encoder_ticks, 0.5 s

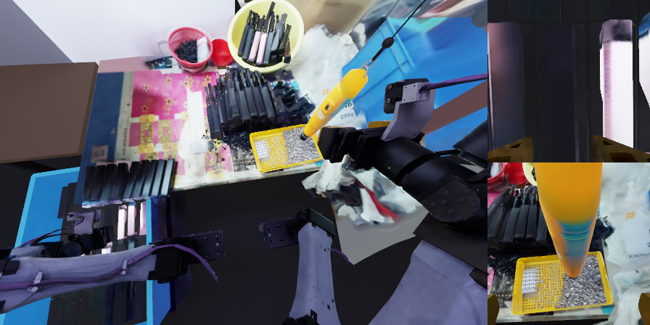R joints -41 39 65 -66 -32 -25, 188 -217 303, 84 -2 -54, -2 -100 1, 93. L joints 83 139 65 -13 21 80, 104 515 -160, 37 0 -93, 4 -100 1, 36. Camera 51 36 565, 34 -12 -93, -16 -98 8
1578,2494,2790,1296,1678,1761,93,2990,3627,2783,1903,2290,2959,36

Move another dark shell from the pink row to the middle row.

1578,2494,2790,1296,1678,1761,93,2991,3662,2784,1939,2296,2959,36
